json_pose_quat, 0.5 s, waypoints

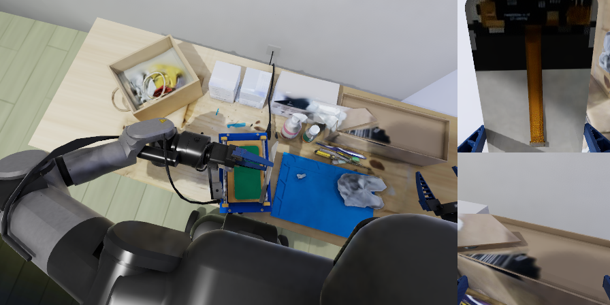R 345 -399 204, 89 40 -23, 40 -91 -2, 101. L 237 57 232, 1 -100 0, 0 0 -100, 72. Camera 127 127 769, 21 5 -98, 27 -96 1
{"right": {"position": [0.345, -0.399, 0.204], "rotation": [0.134, -0.770, -0.157, -0.604], "gripper": 0.101}, "left": {"position": [0.237, 0.057, 0.232], "rotation": [0.005, -0.002, 0.708, -0.707], "gripper": 0.072}}

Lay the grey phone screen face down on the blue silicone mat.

{"right": {"position": [0.365, -0.228, 0.220], "rotation": [0.412, -0.743, -0.127, -0.512]}, "left": {"gripper": 0.055}}
